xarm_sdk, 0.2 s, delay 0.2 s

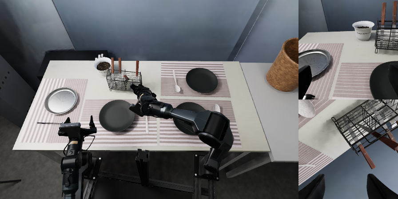R 324 17 218, 78 10 -62, 31 79 52, 51. L 177 319 187, 96 13 -23, 12 -99 -6, 100. Camera -194 -10 958, 53 0 -85, 1 -100 0
right.set_servo_cartesian([323.6, 16.6, 218.4, 140.0, 35.6, 132.4])
right.set_gripper_position(438)
left.set_servo_cartesian([176.8, 319.2, 186.8, -164.5, -76.2, -8.4])
left.set_gripper_position(850)

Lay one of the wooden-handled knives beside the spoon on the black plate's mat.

right.set_servo_cartesian([372.9, 107.6, 201.1, 185.8, 72.1, 185.2])
right.set_gripper_position(428)
